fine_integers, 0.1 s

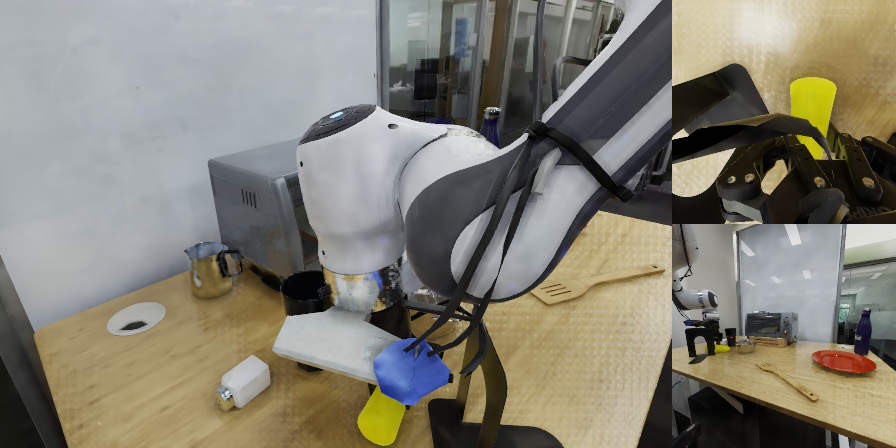R 516 240 26, -7 -16 -98, 95 28 -12, 39. Camera 312 519 411, 66 -63 -41, -70 -72 -3
51557,24011,2562,18373,24865,-2735,3946

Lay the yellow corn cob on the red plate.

51298,23937,5486,18361,24830,-2730,2
